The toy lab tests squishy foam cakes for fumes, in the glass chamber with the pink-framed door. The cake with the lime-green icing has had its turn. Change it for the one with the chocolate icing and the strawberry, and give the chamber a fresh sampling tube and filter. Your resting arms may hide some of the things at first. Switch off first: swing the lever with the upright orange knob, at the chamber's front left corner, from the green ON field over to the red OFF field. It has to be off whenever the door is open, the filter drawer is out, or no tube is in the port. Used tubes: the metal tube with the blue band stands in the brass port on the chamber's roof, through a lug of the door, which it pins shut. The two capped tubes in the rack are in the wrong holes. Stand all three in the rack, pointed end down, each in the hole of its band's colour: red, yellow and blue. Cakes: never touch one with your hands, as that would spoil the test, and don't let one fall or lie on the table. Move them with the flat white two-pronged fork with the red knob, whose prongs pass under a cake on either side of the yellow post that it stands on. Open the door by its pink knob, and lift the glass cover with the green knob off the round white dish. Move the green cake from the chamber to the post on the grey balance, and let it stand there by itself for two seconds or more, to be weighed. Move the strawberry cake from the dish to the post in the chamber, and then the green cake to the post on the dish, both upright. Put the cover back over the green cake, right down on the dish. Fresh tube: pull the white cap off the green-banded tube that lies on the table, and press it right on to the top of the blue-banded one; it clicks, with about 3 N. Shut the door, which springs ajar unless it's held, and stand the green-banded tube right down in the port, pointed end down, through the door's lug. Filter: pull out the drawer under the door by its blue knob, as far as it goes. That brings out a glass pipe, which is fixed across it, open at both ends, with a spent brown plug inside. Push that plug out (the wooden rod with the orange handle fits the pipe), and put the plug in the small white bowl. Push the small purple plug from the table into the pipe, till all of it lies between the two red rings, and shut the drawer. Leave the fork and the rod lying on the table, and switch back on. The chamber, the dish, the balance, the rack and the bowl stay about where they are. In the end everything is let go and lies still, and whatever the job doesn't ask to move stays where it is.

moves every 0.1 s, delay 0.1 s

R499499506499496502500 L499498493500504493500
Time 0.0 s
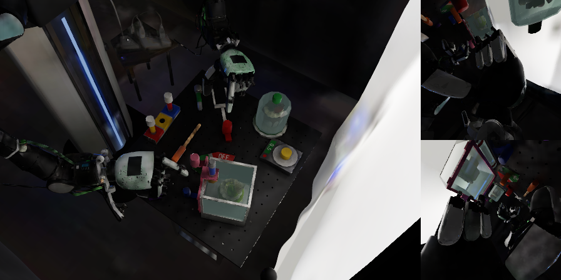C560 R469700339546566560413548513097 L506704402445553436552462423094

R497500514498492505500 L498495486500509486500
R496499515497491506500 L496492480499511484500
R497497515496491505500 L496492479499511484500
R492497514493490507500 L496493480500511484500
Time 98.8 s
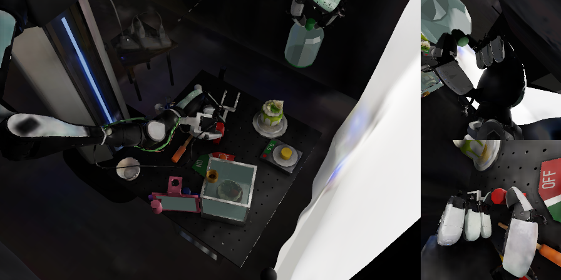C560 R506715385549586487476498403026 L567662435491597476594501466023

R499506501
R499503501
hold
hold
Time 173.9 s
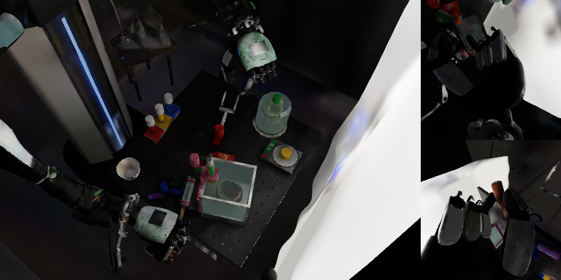C560 R474720298540591508410538521016 L516683400449578464558500418035

R504500519
R504500520
R504500520
R505500521
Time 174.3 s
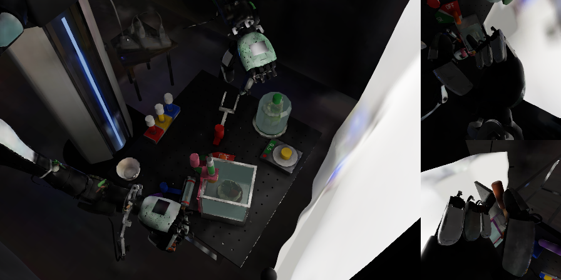C560 R475720305540591507410538521016 L516683400449578464558500418035

R505500521
R505500520
R504501518
R504501516
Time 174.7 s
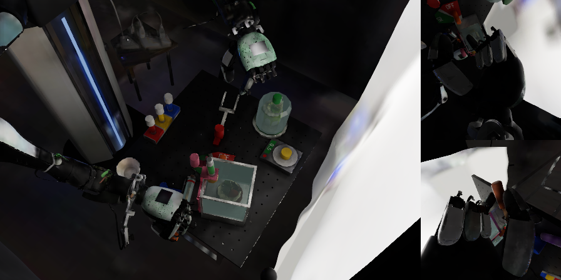C560 R477720311540591507410538521016 L516683400449578464558500418035

R502501510
R502500508
R502500507
R502500509
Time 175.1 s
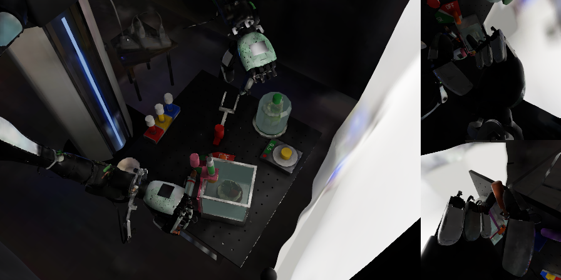C560 R477720314540591507410538521016 L516683400449578464558500418035

R502501510
R503501511
R502501507
R502501506
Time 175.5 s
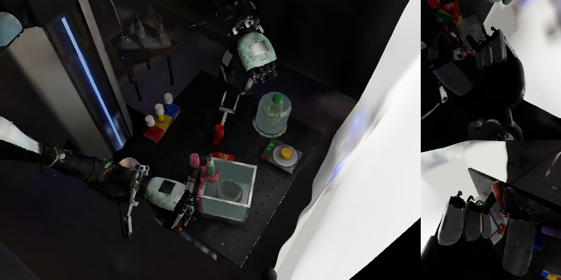C560 R478720316540591507410538521016 L516683400449578464558500418035

R501502505
R501502505
R501502505
R501502505
R501502505
R501501504
R501501504
R501501503
R501501503
R501501503
R501500503
R501500503
R501500502
R500501502
R501500502
R500500502
R500500502
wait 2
R497500488
R494500474
R491500461
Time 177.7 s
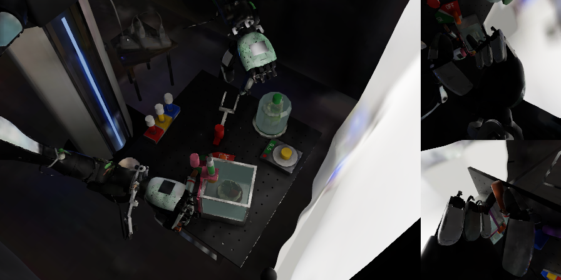C560 R478720316541591510410539521016 L516683400449578464558500418035

R488497450496503501490
R485495442494504502490
R484493438494505501490
R484492437494505501490
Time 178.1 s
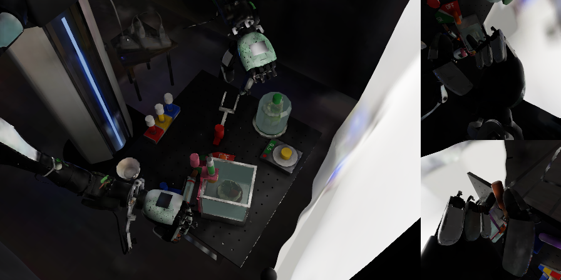C560 R477722309541590515410538519016 L516683400449578464558500418035

R485492438493504501490
R477473459494504502490
R470455480495504503490
R475460503496503504490
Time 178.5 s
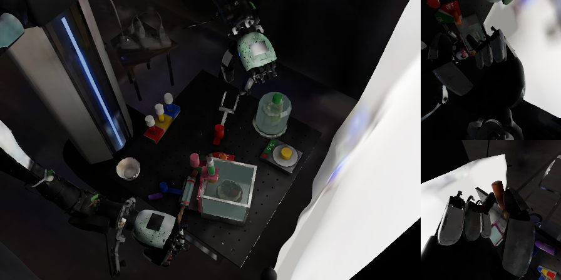C560 R471719297538591513409535520016 L516683400449578464558500418035

R482473512497503505490
R488485520499503506490
R491491515500502504490
R492494519501502505490
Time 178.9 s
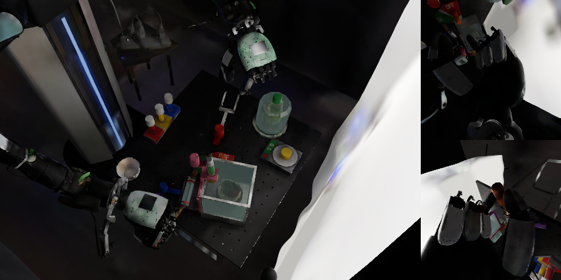C560 R466711305533594509407531520016 L516683400449578464558500418035

R493497528501501506490
R495497537503500506490
R496500531504500505490
R498504536505499505490
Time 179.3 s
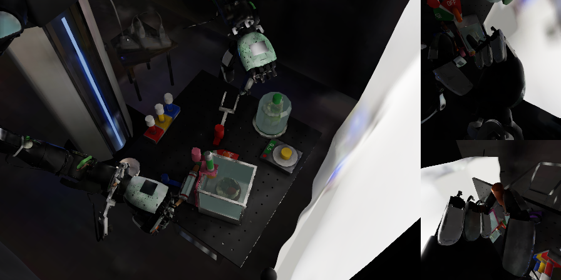C560 R465709312527596506406525522016 L516683400449578464558500418035

R498507543506499507490
R500509553507498508490
R500511548508497507490
R503514553509496507490
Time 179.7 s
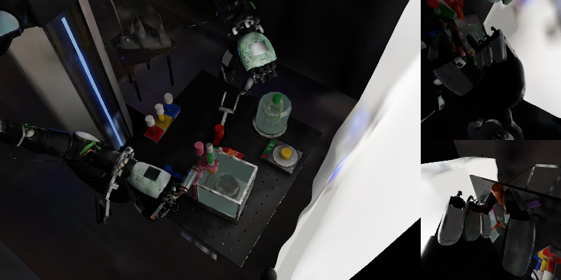C560 R464707319523597503406521526016 L516683400449578464558500418035

R504515560509495508490
R507517570511493508490
R507518566512491507490
R508520570513491507490
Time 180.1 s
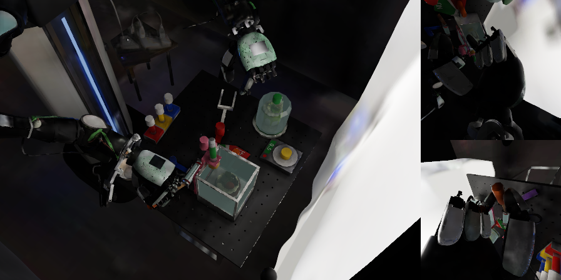C560 R465706327518598500406517530016 L516683400449578464558500418035

R506522574513492509490
R506524577514492510490
R505524569515490508490
R504524566516488507490
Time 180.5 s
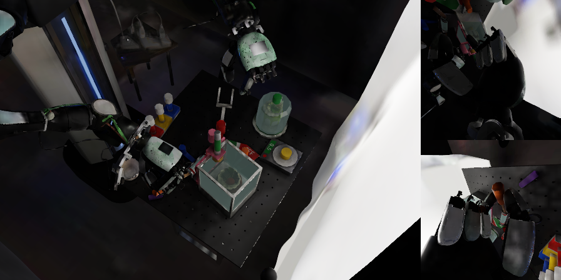C560 R468706335514599498406513533016 L516683400449578464558500418035

R501531564516489508490
R499537565515489508490
R499535562516488508490
R499537566518486509490
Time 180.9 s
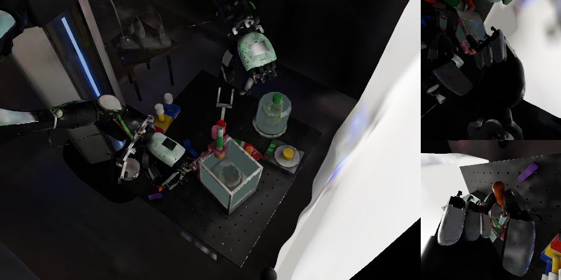C560 R468708338513599496407514535016 L516683400449578464558500418035

R500534564518485509490
R499535565518485509490
R499533564518484509490
R499534565518484509490
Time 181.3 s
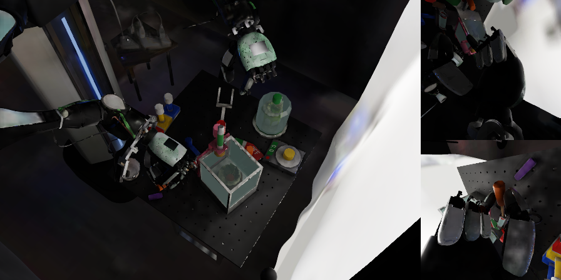C560 R469710339513599497408513537016 L516683400449578464558500418035

R499532564518483509490
R498533565518483510490
R498532564518483509490
R498531563517483509490
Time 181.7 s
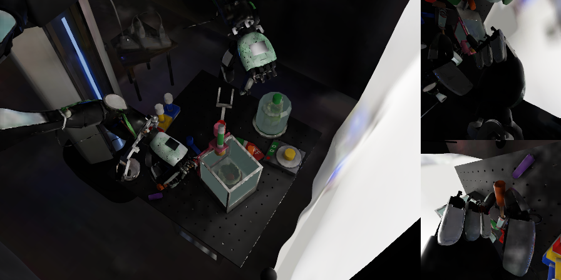C560 R469712340512599498408512537016 L516683400449578464558500418035

R497533562517483509490
R497534560517484509490
R497536559517484509490
R497539558516484509490
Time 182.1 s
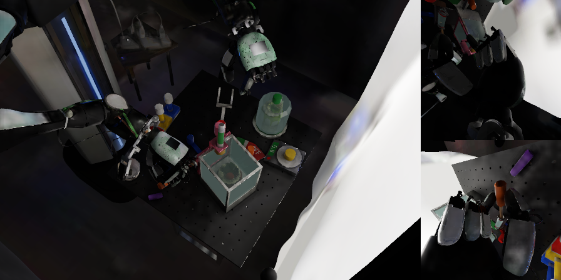C560 R469713341512599498408512537016 L516683400449578464558500418035

R497539558516484509490
R496534557516484509490
R494524547512488508490
R492521541511490507490
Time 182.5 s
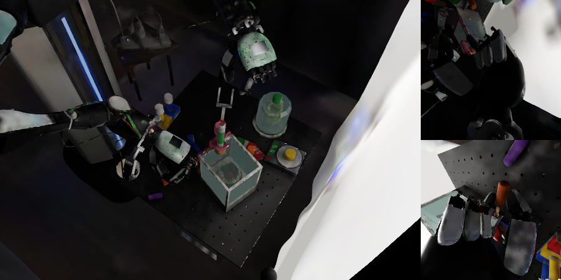C560 R471717346511599504406509532018 L516683400449578464558500418035

R491520540511490507490
R491520539510490508490
R491519539510490508490
R491519539510490507490
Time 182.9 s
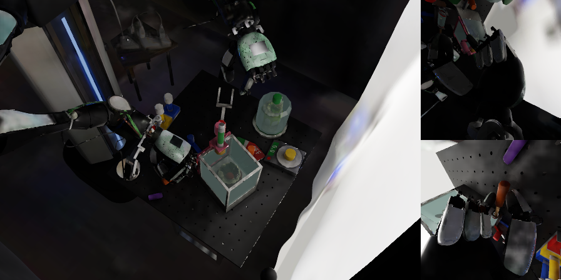C560 R471718347511599504406509532018 L516683400449578464558500418035

R491520539511491507490
R491520539511490508490
R491519539510490508490
R491519538510491507490
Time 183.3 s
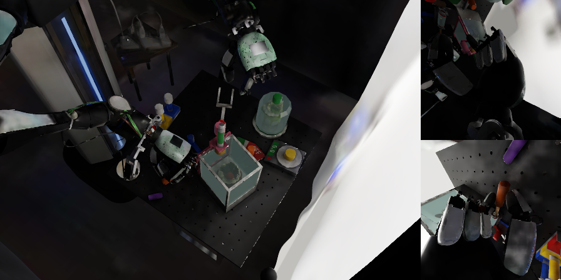C560 R471718347511599504406509531018 L516683400449578464558500418035

R491520538511491507490
R491520539511490507490
R491519538510490508490
R491519538510490508490
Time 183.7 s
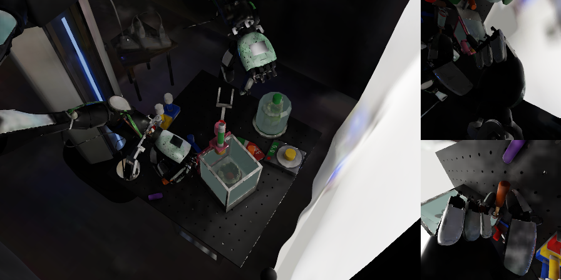C560 R471718347511599505406509532018 L516683400449578464558500418035

R500500500500500500490
hold
R499504507502498502490
R497505506502498503490
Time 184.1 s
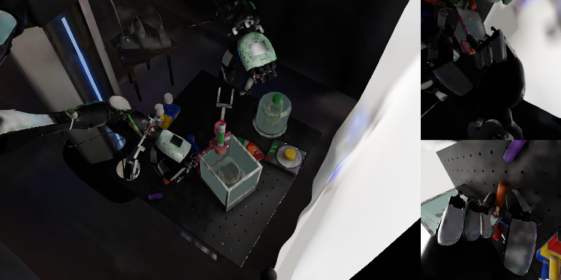C560 R472718347511599504406510532018 L516683400449578464558500418035

R497505506502498502490
R497506506502498502490
R497506506502498503490
R497505506502498502490
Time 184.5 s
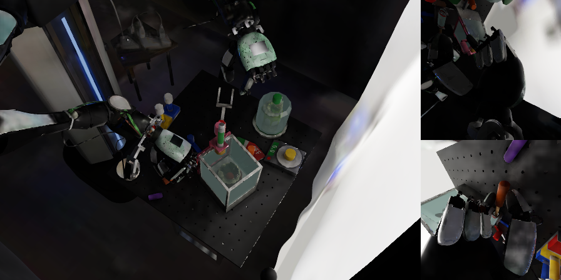C560 R472717347511599504406510531018 L516683400449578464558500418035

R498505506502498502490
R499504505
R499503505
R499503505
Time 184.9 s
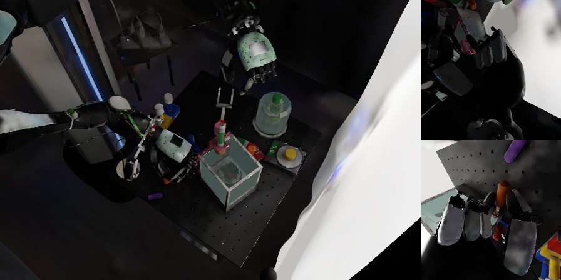C560 R472717347511599504405509531018 L516683400449578464558500418035

R499503504
R499502504
R499502504
R499502504
R499502504
R499502503
R499502503
R499502503
R499502503
R499502503
R498502500500505500490
R497501496500510499490
R497501494499513498490
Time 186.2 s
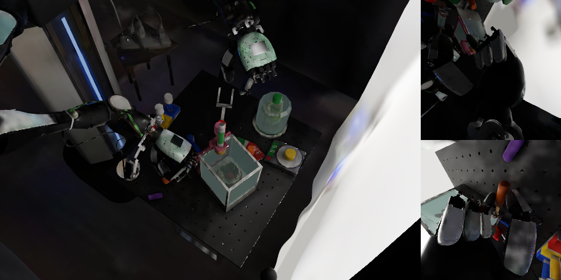C560 R472718348511599505406509533018 L516683400449578464558500418035

R497500490497515497490
R497499488496517497490
R496497486495519497490
R496496484495520496490
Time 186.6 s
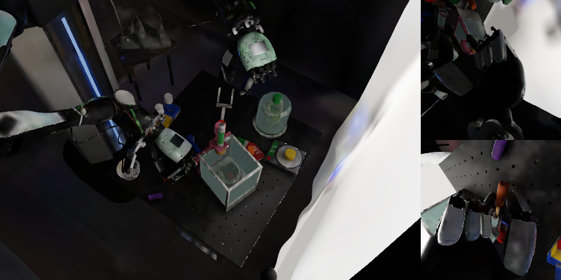C560 R471719349514599505412511547018 L516683400449578464558500418035

R495496483495521496490
R495495481494521497490
R494494480493522497490
R493494479493522497490
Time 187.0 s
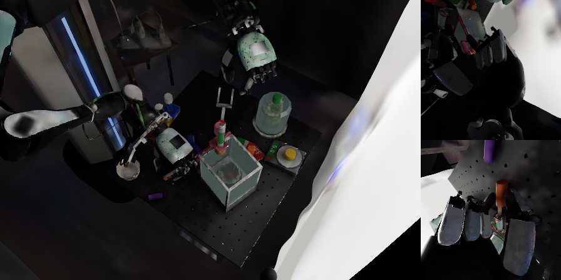C560 R470720350519598502423514563016 L516683400449578464558500418035

R493494478493523497490
R493493478493517498490
R493493478493511499490
R487492473494509499490
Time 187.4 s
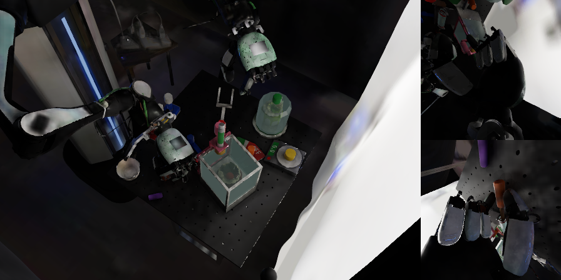C560 R470720350521598497434516573014 L516683400449578464558500418035

R482492469494509499490
R477491465494509500490
R475491463493508501490
R476491461493508500490
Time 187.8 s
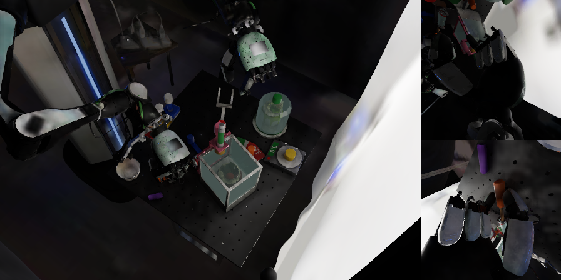C560 R467721349522598499434516574014 L516683400449578464558500418035

R476490460492508500490
R482489464492509500490
R484488465492509500490
R485487465492508499490
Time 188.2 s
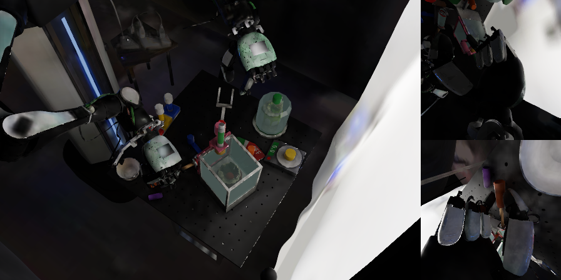C560 R462721346520598499434514574014 L516683400449578464558500418035

R484488465492508499490
R487488467492508499490
R489487468492508499490
R488487467492508498490
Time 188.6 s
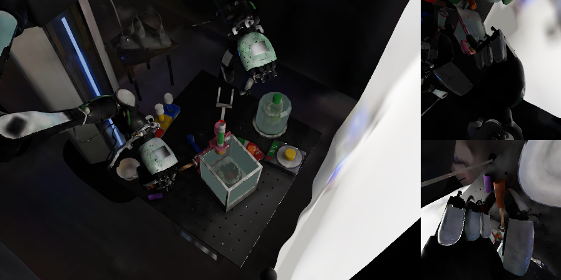C560 R459722344520598500434513574014 L516683400449578464558500418035

R487487466491508498490
R487486465491508498490
R490485466491508498490
R492485467491508498490
